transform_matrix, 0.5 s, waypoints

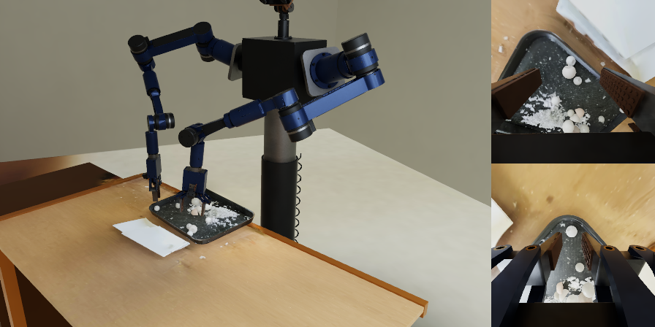R 401 -301 75, 0 0 -100, -70 -71 0, 28. L 409 -19 105, 7 -11 -99, 63 -77 12, 75. Base. Camera 1229 1228 846, -62 -71 -34, -75 66 0
right matrix: 0.715 -0.699 -0.001 0.401 -0.699 -0.715 0.005 -0.301 -0.004 -0.003 -1.000 0.075; gripper: 0.028
left matrix: 0.773 0.631 0.068 0.409 0.635 -0.766 -0.106 -0.019 -0.014 0.125 -0.992 0.105; gripper: 0.075
base: 0.000 0.000 0.000

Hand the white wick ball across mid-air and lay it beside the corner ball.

right matrix: 0.715 -0.699 -0.002 0.401 -0.699 -0.715 0.005 -0.301 -0.005 -0.002 -1.000 0.075; gripper: 0.027
left matrix: 0.768 0.639 0.054 0.390 0.640 -0.760 -0.112 -0.028 -0.031 0.121 -0.992 0.091
